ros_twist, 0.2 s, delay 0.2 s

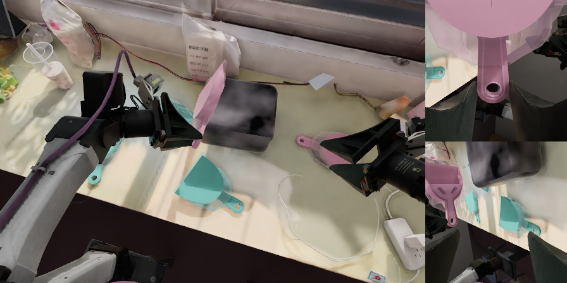R 342 -174 255, 59 60 -54, -14 -58 -80, 83. L 313 121 233, 49 -79 -38, 6 -40 91, 36. Camera 101 14 702, 41 12 -90, 28 -96 0

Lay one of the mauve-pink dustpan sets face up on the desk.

right_twist: {linear: {x: 0.045, y: 0.126, z: -0.023}, angular: {x: 0.58, y: -0.09, z: -0.13}}
right_gripper: {position: 0.082}
left_twist: {linear: {x: 0.036, y: -0.111, z: 0.008}, angular: {x: -0.40, y: 0.00, z: 0.07}}
left_gripper: {position: 0.000}
